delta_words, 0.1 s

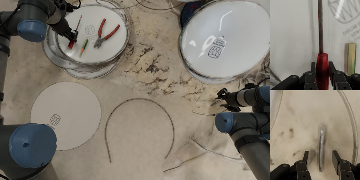R 486 760 59, 0 100 0, 48 0 -88, 42. L -352 661 396, 0 100 0, 96 0 -28, 23. Camera 794, -1 99 17, 100 1 0

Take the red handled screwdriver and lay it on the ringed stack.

R right 1 down 2 near 1 tipaway 0 open 1 L right 0 tipaway 0 close 23
